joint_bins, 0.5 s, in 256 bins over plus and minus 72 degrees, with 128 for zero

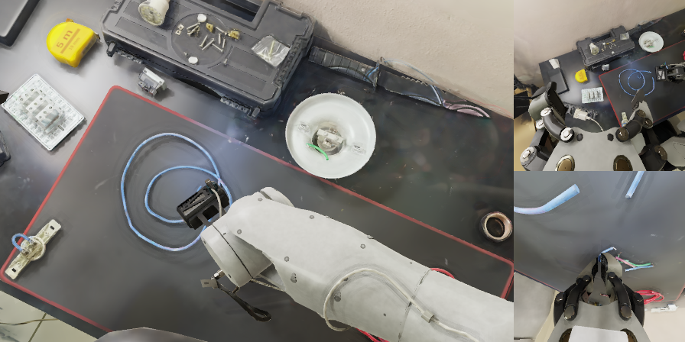R joints -2 -89 -22 -85 -1 23 68, 310 62 12, 0 0 -100, 90 -43 0, 5. L joints 101 -53 -145 -120 11 -33 -80, 355 449 288, 76 -31 -57, -38 -92 -1, 121. Camera 197 6 955, 25 12 -96, 43 -90 0

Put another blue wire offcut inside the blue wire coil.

130 129 130 126 129 129 130 0 128 128 128 128 128 128 128 255
